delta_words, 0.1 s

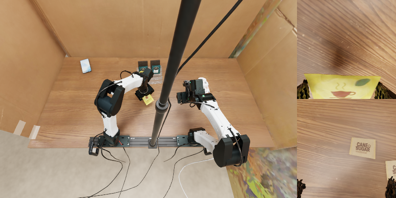R 240 748 436, -10 82 56, 98 0 18, 79. L -9 824 476, 17 98 9, 81 -19 56, 64. Camera 899, 1 88 48, 100 -1 0

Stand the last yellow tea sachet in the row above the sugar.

R right 0 tipaway 0 open 1 L right 24 up 26 away 68 tipaway 19 cw 7 tipleft 8 close 4
